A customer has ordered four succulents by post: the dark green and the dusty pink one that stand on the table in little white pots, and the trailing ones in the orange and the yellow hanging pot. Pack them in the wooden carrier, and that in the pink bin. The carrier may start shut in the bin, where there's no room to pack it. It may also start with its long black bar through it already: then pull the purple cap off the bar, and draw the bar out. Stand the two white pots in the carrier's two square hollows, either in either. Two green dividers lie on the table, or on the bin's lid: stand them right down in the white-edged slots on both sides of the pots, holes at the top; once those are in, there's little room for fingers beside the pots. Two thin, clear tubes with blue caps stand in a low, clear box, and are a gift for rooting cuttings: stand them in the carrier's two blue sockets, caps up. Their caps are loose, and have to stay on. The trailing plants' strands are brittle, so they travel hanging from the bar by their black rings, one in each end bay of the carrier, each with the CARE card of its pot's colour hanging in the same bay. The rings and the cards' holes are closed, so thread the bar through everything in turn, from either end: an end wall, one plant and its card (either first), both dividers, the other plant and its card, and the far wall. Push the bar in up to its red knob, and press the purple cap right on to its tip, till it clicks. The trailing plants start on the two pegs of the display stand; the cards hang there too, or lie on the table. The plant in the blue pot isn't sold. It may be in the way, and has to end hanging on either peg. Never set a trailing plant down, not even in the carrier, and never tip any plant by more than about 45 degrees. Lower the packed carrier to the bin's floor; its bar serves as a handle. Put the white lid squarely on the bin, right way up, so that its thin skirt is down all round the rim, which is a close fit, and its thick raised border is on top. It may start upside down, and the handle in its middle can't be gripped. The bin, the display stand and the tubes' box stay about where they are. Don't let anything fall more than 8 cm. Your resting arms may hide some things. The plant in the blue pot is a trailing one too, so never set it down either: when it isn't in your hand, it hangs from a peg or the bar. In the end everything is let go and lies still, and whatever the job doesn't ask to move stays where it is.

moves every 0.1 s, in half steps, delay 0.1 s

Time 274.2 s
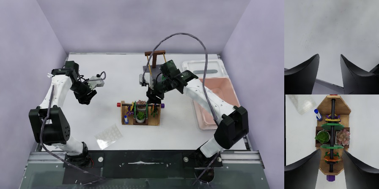C559 R500689360425566504504499600044 L421709367531594513550495414045

R449556508500506470500 L500512515
R462544507502506478500 L499512513
R474532504502504484500 L499512513
R488514503503504492500 L499510513
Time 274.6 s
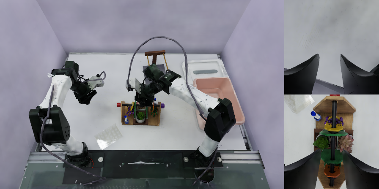C559 R493698359434575503504500600044 L421709367531594513550495414045

R494502507 L500506511
R494498507 L502500506
R493498505 L503496503
R493496505 L505496502
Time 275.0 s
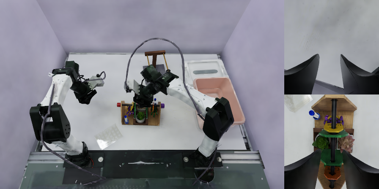C559 R493698359436576504505499600044 L421711368531594513550495413045

R493496503 L503496501
R493496503 L503496501
R494498502
R494500502
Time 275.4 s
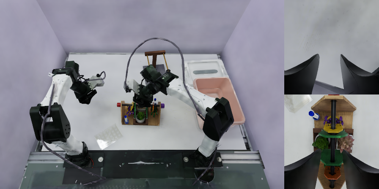C559 R493698359436577505505499600044 L421711368532594513550495413045

R497500503
R497500503
hold
hold
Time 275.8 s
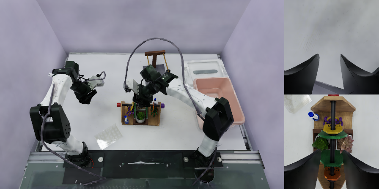C559 R493698360436576505506498600044 L421711368532594513550495413045

hold
hold
R500512504500500500492
R500526511501502502492
R501536508501502502493
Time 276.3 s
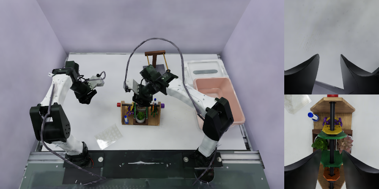C559 R492698360435576506506497600037 L421711368532594513550495413045

R504544505
R508546499
R507538497
R509536496
